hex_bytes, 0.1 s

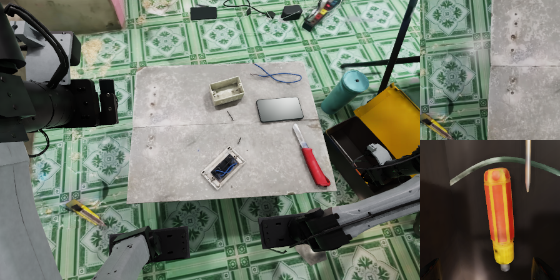R 637 829 129, -9 100 -2, 90 9 43, 60. L -204 370 178, -5 89 46, 100 1 8, 98. Camera 668, 4 95 29, 100 -4 0

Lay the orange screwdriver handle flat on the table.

7FC80482680080080065E800800800800800800000
